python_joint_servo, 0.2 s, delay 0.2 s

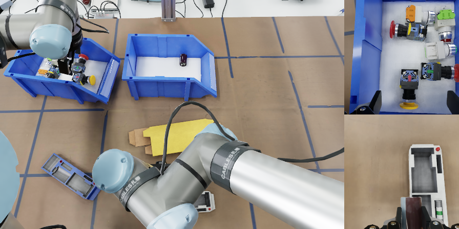R joints 138 -76 115 -114 -104 138, 249 0 70, 1 -34 -94, -100 -3 0, 28. L joints -88 -116 -89 -61 104 -79, 660 330 139, 5 26 -96, 99 -16 0, 87. Camera 152 2 771, 44 -1 -90, -2 -100 0
right.servo_j([2.404, -1.331, 1.999, -1.991, -1.824, 2.414])
right.gripper.move(0.028)
left.servo_j([-1.540, -2.027, -1.555, -1.065, 1.823, -1.382])
left.gripper.move(0.087)

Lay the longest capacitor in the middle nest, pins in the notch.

right.servo_j([2.429, -1.334, 2.039, -2.018, -1.814, 2.434])
right.gripper.move(0.013)
left.gripper.move(0.088)
